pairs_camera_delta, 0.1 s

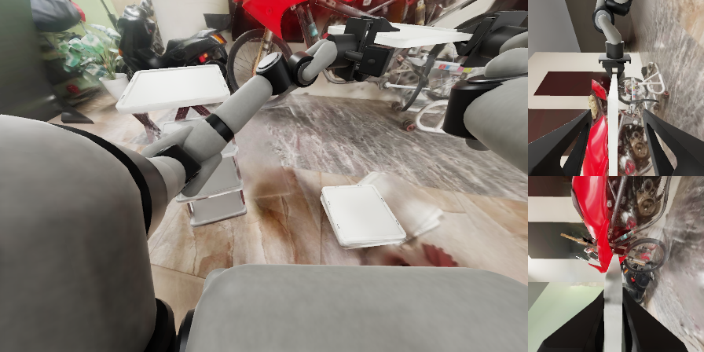R 514 -368 465, -10 -71 70, 1 70 71, 16. L 264 -276 384, 98 -16 15, 0 71 71, 60. Base. Camera 738, -1 -70 -71

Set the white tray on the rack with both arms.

R: position x=+0 y=+0 z=+0 grip=-16 | L: position x=+0 y=+0 z=+0 rotation rx=+0.0 ry=-0.1 rz=+0.0 grip=+1 | base forward=-4 left=+9 turn_left=+1.0
